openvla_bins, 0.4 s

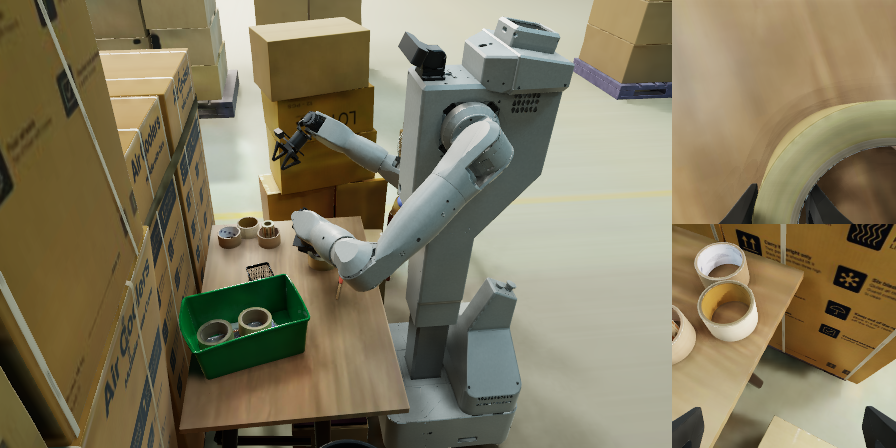R -226 -243 2021, -66 75 5, -51 -49 71, 79. L -87 100 1851, 9 52 85, 97 14 -19, 25. Camera 1161, 0 -83 -56

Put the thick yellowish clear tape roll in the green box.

128 128 128 128 128 128 227 133 96 106 128 128 128 0
